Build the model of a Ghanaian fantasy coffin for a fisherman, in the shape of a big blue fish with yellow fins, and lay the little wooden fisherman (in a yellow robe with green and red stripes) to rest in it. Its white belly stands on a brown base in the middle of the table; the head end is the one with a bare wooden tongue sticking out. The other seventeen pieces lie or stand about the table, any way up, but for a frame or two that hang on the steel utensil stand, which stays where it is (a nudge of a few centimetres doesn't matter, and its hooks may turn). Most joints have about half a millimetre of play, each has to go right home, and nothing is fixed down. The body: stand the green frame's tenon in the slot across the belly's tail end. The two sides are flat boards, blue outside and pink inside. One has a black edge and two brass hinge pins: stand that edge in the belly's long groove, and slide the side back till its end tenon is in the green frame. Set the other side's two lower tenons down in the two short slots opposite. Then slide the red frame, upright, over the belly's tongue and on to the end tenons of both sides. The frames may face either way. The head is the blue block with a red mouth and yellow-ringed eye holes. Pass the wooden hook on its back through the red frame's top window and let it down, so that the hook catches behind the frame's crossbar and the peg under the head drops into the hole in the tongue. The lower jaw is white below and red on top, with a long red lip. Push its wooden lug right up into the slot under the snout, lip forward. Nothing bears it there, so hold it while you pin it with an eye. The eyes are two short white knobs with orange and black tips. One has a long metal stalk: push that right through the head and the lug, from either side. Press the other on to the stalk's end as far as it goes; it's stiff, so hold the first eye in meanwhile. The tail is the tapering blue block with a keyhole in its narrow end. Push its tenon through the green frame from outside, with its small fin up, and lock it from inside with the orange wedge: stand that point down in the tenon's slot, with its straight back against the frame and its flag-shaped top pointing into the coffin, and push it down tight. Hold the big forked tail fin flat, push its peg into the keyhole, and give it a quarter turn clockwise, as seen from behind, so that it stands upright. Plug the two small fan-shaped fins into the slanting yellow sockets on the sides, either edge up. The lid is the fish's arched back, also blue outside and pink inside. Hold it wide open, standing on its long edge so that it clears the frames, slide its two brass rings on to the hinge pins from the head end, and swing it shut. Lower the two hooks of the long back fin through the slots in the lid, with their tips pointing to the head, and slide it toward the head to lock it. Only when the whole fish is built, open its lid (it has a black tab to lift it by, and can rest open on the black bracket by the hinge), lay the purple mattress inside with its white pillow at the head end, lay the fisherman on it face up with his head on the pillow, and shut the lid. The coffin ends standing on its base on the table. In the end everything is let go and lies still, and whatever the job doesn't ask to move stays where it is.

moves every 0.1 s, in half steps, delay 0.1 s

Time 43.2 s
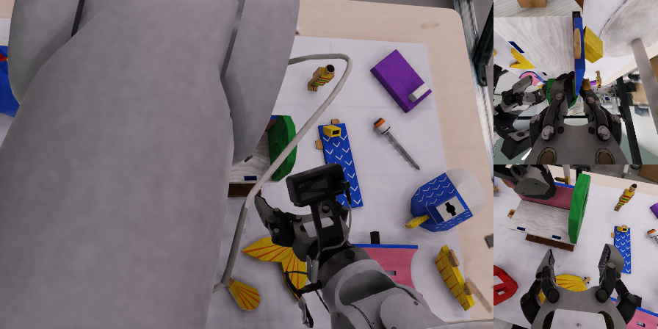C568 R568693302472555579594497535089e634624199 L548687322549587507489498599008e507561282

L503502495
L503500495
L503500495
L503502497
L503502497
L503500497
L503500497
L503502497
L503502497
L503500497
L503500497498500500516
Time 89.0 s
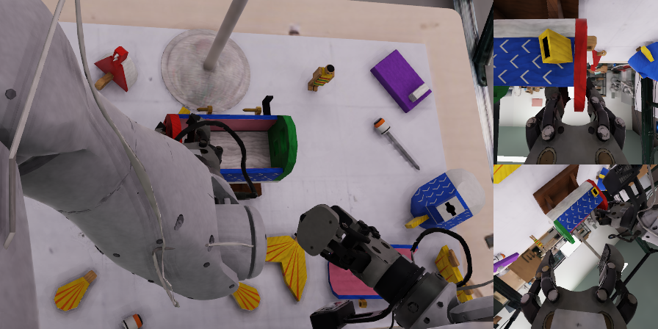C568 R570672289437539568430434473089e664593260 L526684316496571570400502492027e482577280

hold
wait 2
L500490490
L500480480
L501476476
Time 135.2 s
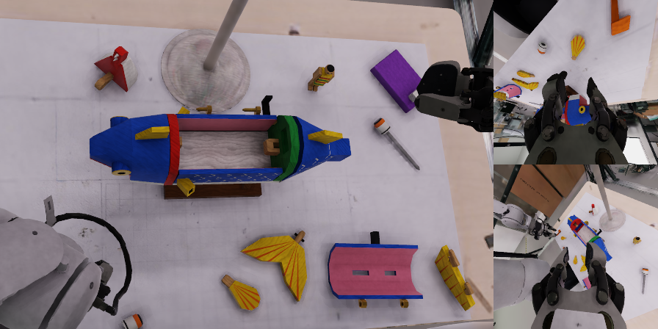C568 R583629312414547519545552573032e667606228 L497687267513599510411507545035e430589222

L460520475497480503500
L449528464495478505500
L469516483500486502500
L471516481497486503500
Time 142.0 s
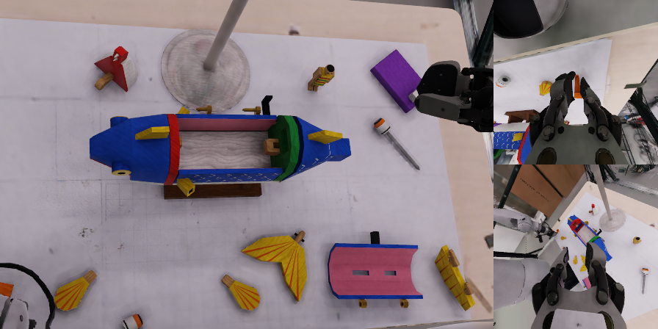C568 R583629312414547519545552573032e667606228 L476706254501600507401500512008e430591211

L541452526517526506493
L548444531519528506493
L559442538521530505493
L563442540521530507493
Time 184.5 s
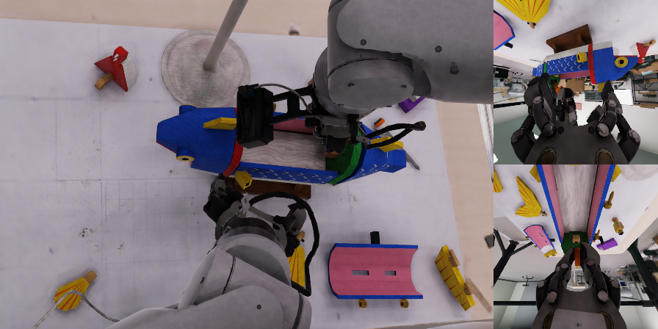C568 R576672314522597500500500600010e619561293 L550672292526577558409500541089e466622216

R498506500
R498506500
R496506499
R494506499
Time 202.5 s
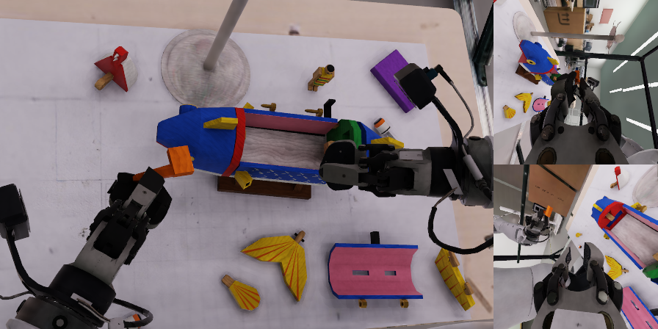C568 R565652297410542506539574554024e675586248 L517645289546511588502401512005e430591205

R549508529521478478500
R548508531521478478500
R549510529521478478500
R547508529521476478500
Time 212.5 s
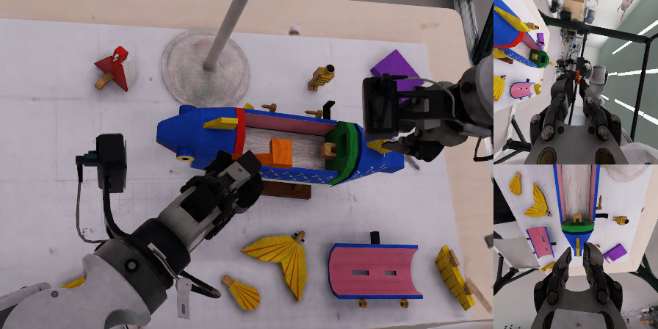C568 R595667313474597500503501600022e667582263 L543637293571509570494402518005e435598214

R502482500497504503510 L545504510498516491496
R500476498490508506510 L559516511496524489496
R502482502493506505507 L541510511499514494496
R499480504488512508500 L513502507
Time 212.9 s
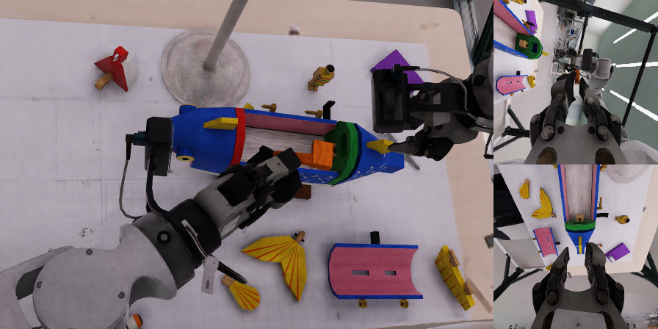C568 R595663312472596496506506600031e668581263 L553638295579505561490403521005e440604219

R497474497477518511500
R496468501475520513500
R492468500474522515500
R490470498474522515500
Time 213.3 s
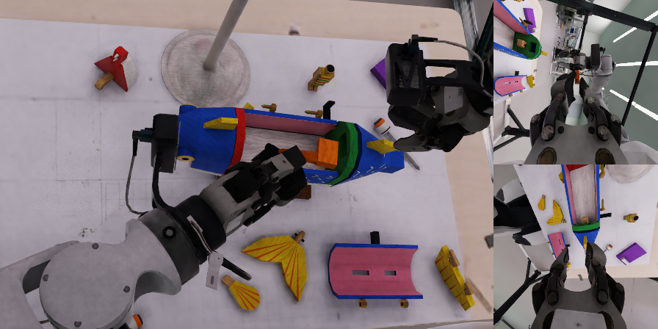C568 R593658310462591484517524596032e668579264 L554638295580505560490403521005e441605220

R490472500475522513500
R486472499475520513500
R484474497474520515500
R484476497474522515500
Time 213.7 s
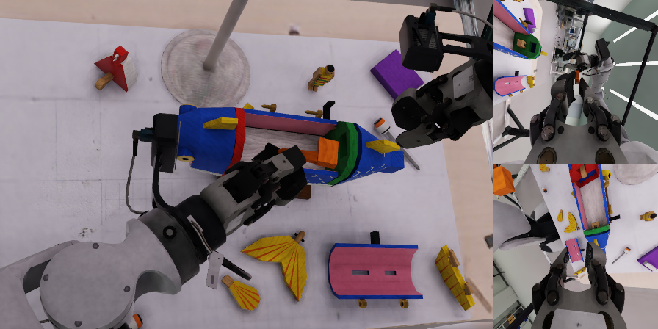C568 R590652309450582473527544585032e667579265 L554638295580505560490403521005e441605220

R484478497472522514500
R483482492472520514500
R481484492472520514500e499494504
R481484492472522514500e499494504
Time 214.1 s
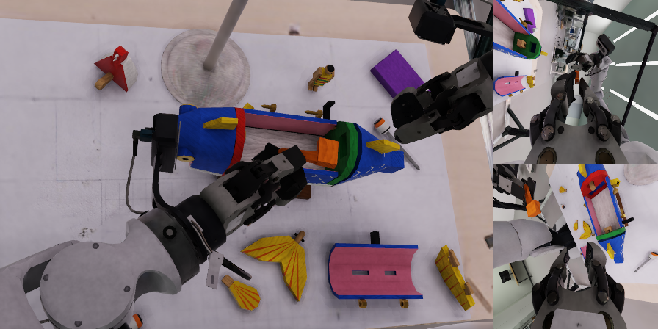C568 R586646307436569466532564570032e667580265 L554638295580505560490403521005e441605220

R483486494473522512500
R483486494473520512500
R484490490473520512500
R482492490472520514500
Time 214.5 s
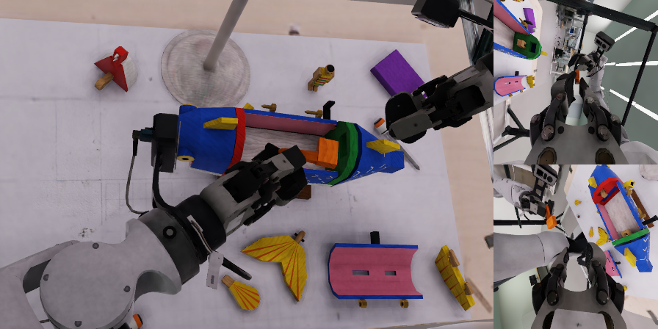C568 R582642306424555464534580550032e667580265 L554638295580505560490403521005e441605220

R482492490470522514500
R483494492470522514500
R484496490472522514500
R486498491470522514500
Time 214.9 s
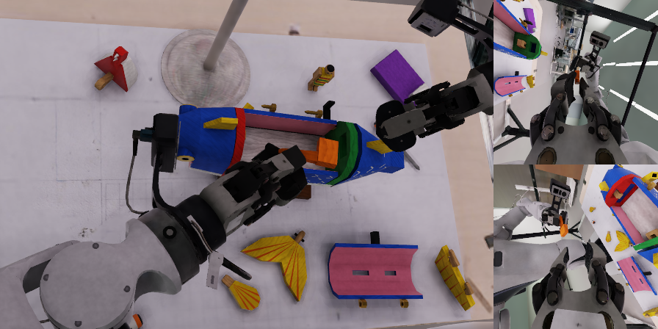C568 R577639304414538467530592527032e667582263 L554638295580505560490403521005e441605220

R486498491470520514500
R491500494484512507500e503500497
R495502495484512507500e503500495
R491496496479516512500
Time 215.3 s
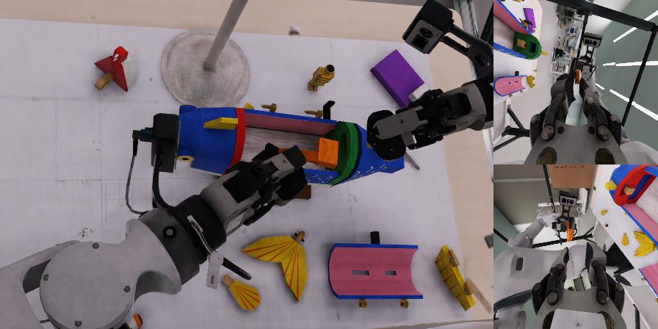C568 R574639303407525473524597507032e668584261 L554638295580505560490403521005e441605220

R491502494484512509500
R492504490480512508500
R489500494475518513500
R492504492475518513500
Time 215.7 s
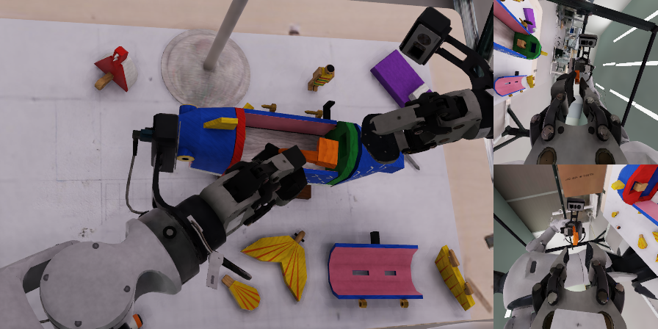C568 R572637303403514480516598491032e668586260 L554638295580505560490403521005e441605220

R494506490477514509500
R497506493487508505500
R499504496
hold
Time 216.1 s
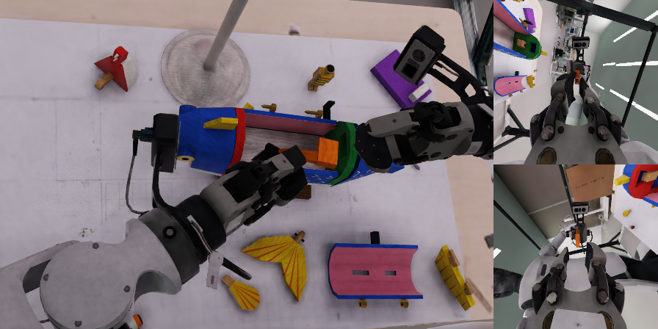C568 R570638302401506487509597478032e669588258 L554638295580505560490403521005e441605220

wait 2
R490502498
R479502495
R471502492502498500500
R469502491
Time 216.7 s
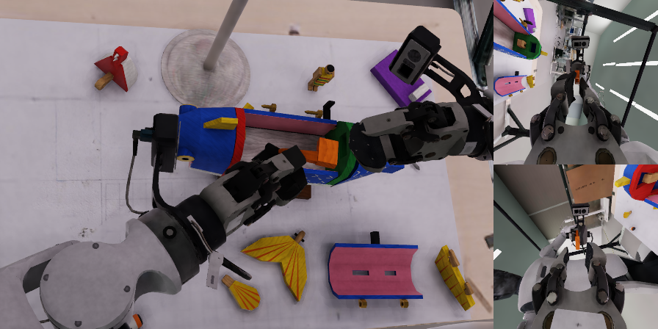C568 R568638302401506488509597478032e668588258 L554638295580505560490403521005e441605220

R473502492
R477502493
R481502494500500502500
R489502495
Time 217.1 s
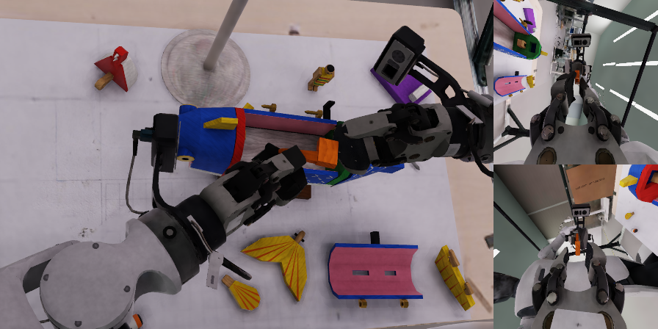C568 R563638301401506488508597479032e667589259 L554638295580505560490403521005e441605220

R489502495
R486502497
R483502494
R485502493
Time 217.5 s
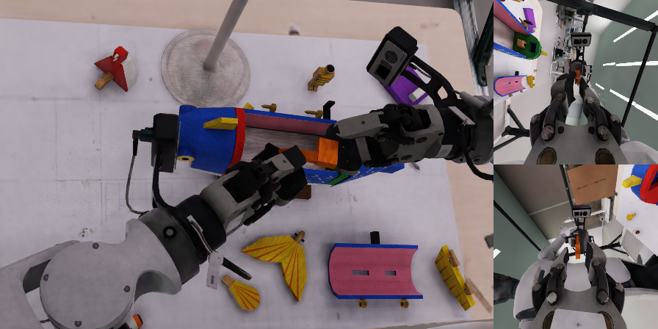C568 R561639301401505488508597479032e666590259 L554638295580505560490403521005e441605220

R491502494502498500468
R497502497502500500468
R498502498500500500481
R500502500500500500491
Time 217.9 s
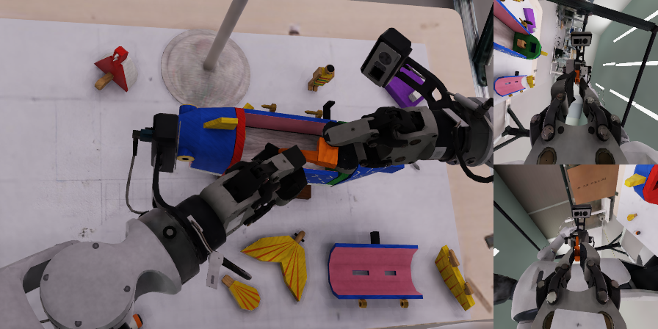C568 R560639300401505488507598479010e666591260 L554638295580505560490403521005e441605220

R500500500500500500491
R500500498500500500491
R500500498
R498500500
R498500500
R500500500
L500500500500500500515
L500500500500500500515
L500500500500500500512
hold
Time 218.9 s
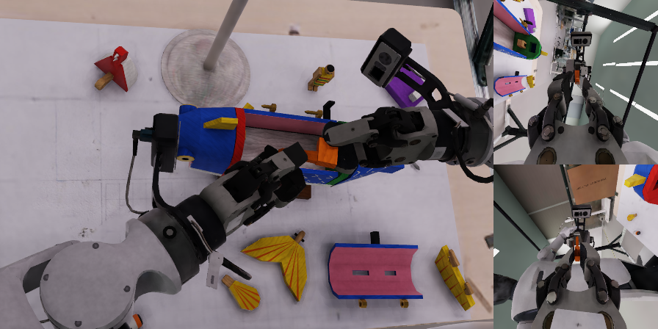C568 R560639300401505488507598479010e666591260 L554638295580505560490403521017e441605220

hold
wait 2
R503494495505490497491 L487498493
R508488490510478494491 L477498485
R510484494514472491491 L472500479
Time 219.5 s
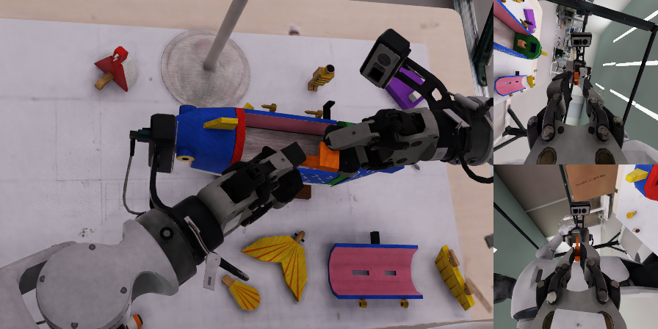C568 R560638298402507482510598481010e665590261 L553638295580505560490403521019e440604220

R511486498517470489491 L472498477
R508488500519470490491 L472498477
R508492502519470488491 L472498477
R505494503519470488491 L468506466500500502540
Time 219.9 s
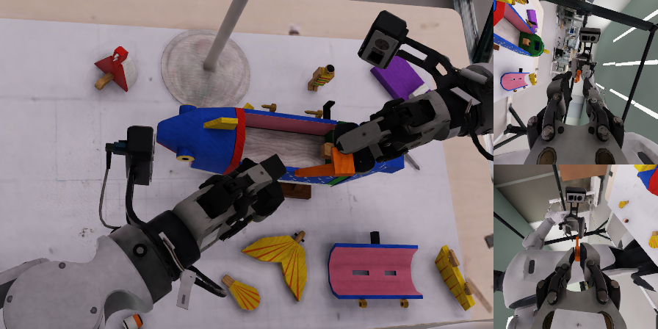C568 R563636296409517463520598496010e662587266 L547638291580505560490403521019e436599216

R505496507521472488491 L465510453503500507540
R503500507519476488491 L472528443508500512540
R503502507517478489491 L478538440511500517538
R503502507514482491491 L483540445507500516526
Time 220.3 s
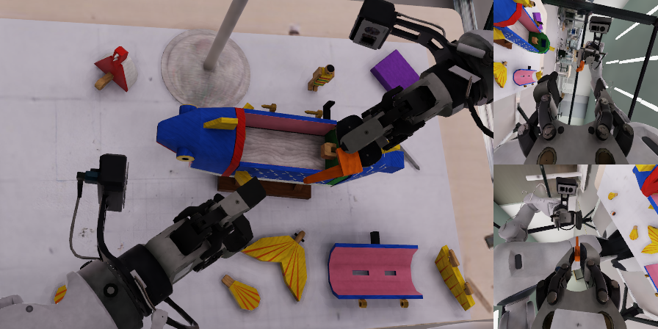C568 R564637297420531449527595514009e658585272 L541640282579507561497401516070e432595212

R502504509517480489491e477472530 L502548462512500521512
R505508507521476488491e474466535 L523560472517500526500
R503506507516482491491 L522544482511500517500
R502506509514484491491 L528542494509502516500
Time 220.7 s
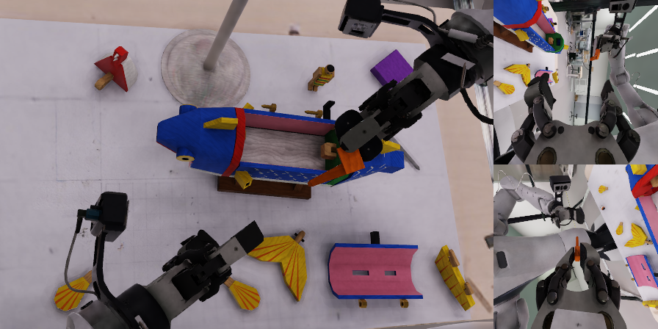C568 R565638298430542442531591529009e653580278 L542650275578513562512401506089e434597210

R506512510517480487491 L538552504515502526500
R500506508514484491491 L534538503512500519500
R500506508516484491491e479466522 L535534510510500519500
R506514510519482488491e476458525 L542546515513502525500
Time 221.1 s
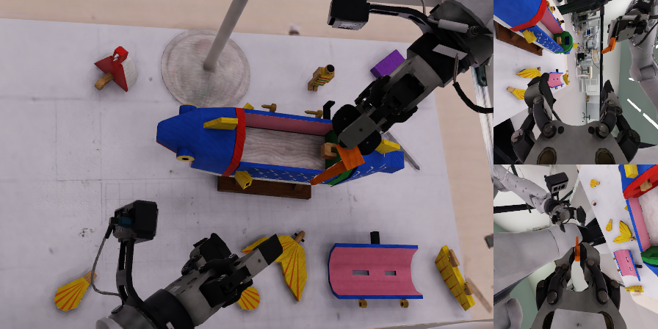C568 R566640299440553440533585542009e649577281 L549659275576520562527404497089e440604210

R504510511515484489491 L536532514513502517500
R504510511517484489491 L537532516512504519500e538532504
R506516511521480486491 L542544524514504528500e545538510
R500510508516486491491e478466516 L534528522511502517500
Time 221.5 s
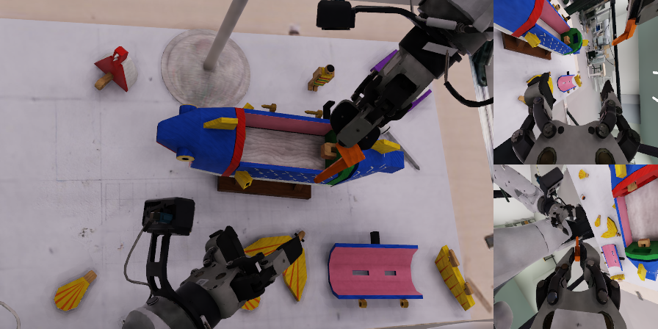C568 R567643301453565441534576556009e645572285 L557668278573527563544411487089e447611212

R500510508517484489491e474462517 L534530524513504517500
R510520512522480484491 L539542529518506529500
R500510508514486491491 L530526521512504519500
R503512507515484489491 L530524523513506517500
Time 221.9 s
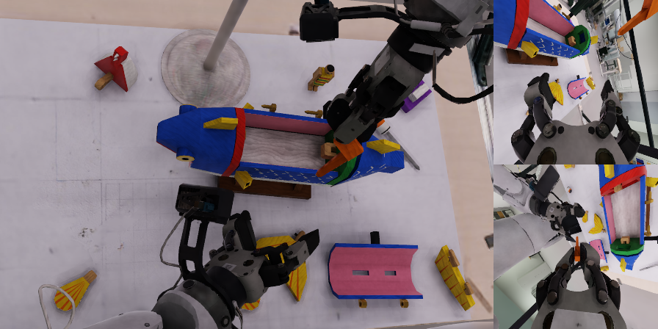C568 R568646303465576445532565569009e641566288 L564674283570532564556421477089e455616217

R510522512522480484491e470462514 L534540530519510527500
R505524513526478483491e464458515 L535534534519512525500
R511526515527476479491 L526528530516510520500
R509526514525478481491 L513516517508504512500
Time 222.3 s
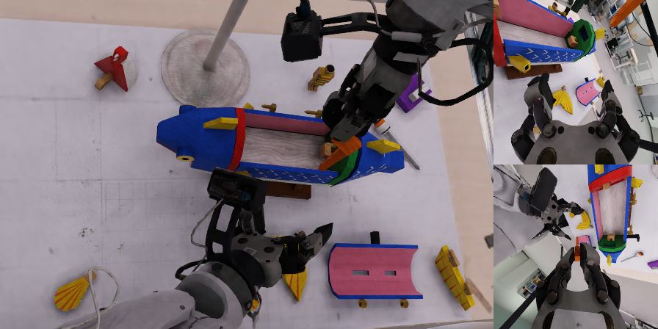C568 R570651306481587454528549582009e635561290 L570681289569535564566434464089e462619222

R508528512524478483491 L505506503
R510530512527478481491
R512530513527478481491e466478507
R512532513525480481491e466480507
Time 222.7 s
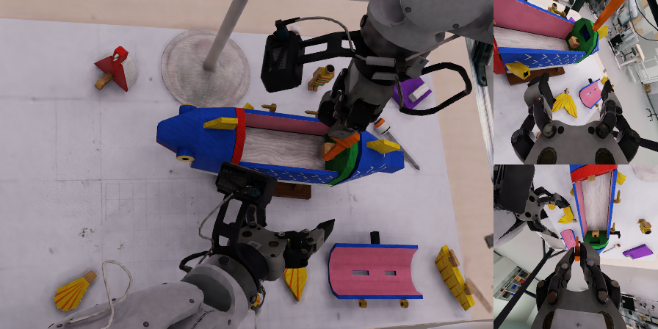C568 R572658309499595470520529593009e630558292 L571682290568536564568437462089e464620224

R515532514525480479491
R512532511524480483491
R510528508520484484491
R509518504513490488491
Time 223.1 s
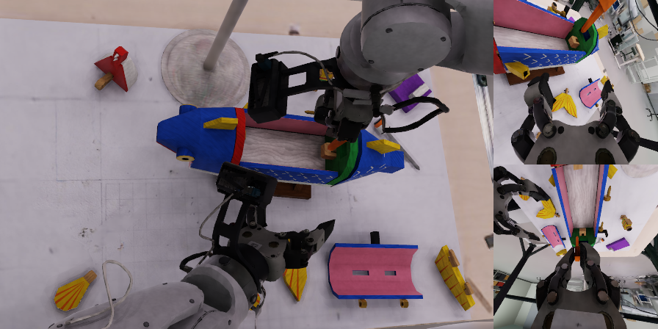C568 R575664313515598489510509599009e624556293 L571682290568536563568437462089e464620224

R508516502510490492491
R507516504510492492491
R506514501508494493491
R504512499
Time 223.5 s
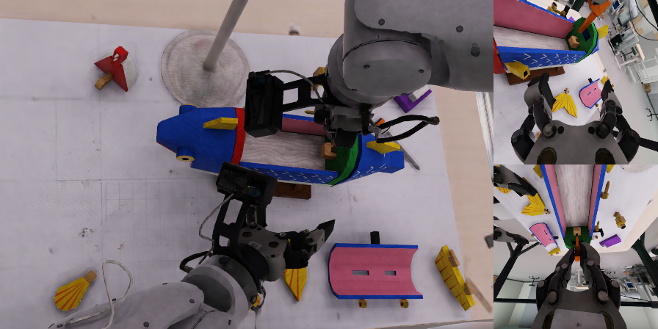C568 R577668314522598498505501600009e620556293 L571682290568536563568437462089e464620224

R507514497
R509514498
R508514500
R506508501
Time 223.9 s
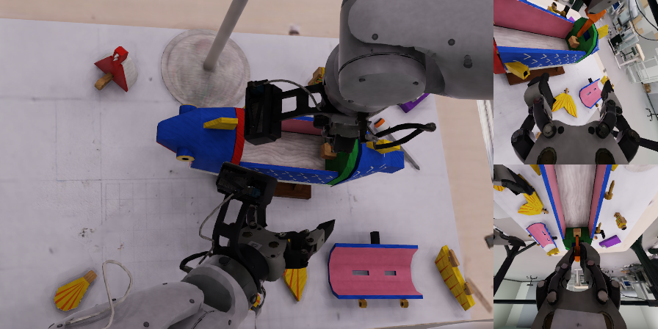C568 R578670313522597499503500600009e620557293 L571682290568536563568437462089e464620224

R504502501
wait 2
R503498503500500498491
R505496503501500496491
R505494503499500494491
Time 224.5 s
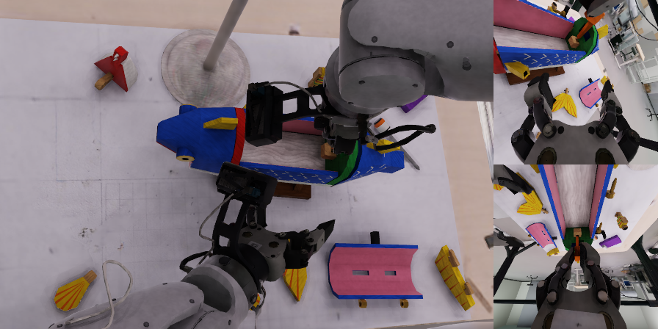C568 R579671313523597499504500600009e620558293 L571682290568536563568437462089e464620224

R502492502
R502492502501500496491
R503492503501500494491
R502494502
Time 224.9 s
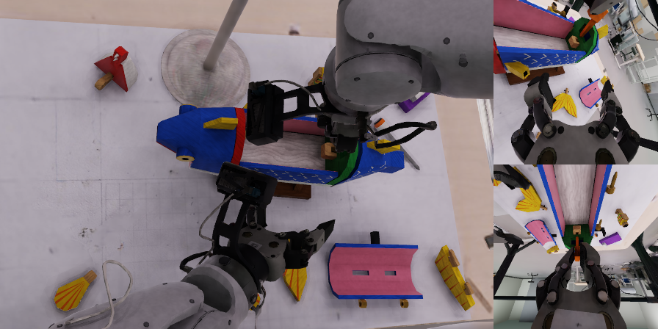C568 R579670314526597499504500600009e619557293 L571682290568536563568437462089e464620224

R502496502
R502504502
R503510503
R503516503
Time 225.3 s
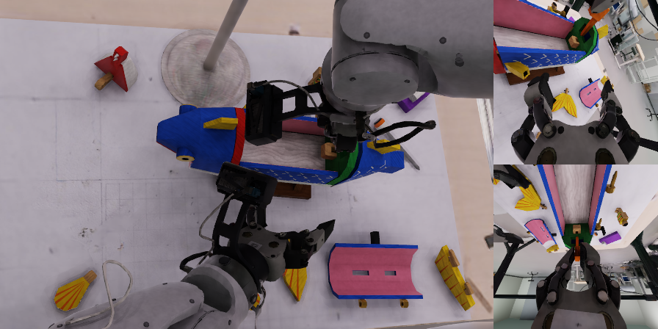C568 R579669314527596499504500600009e618557293 L571682290568536563568437462089e464620224

R504518501
R502520498
R502522498
R502522500
